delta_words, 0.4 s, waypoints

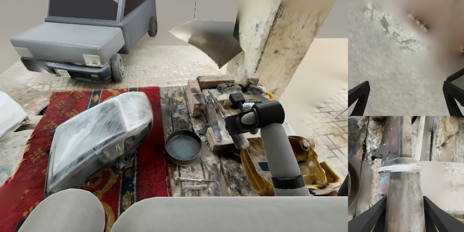R 226 520 439, -10 84 53, 98 -2 21, 43. L -484 764 -66, -33 92 -21, 70 39 59, 89. Base. Camera 665, -1 72 69, 100 1 0

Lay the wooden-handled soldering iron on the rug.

R left 16 up 17 near 29 tipaway 4 ccw 25 tipleft 1 close 43 L away 2 tipaway 0
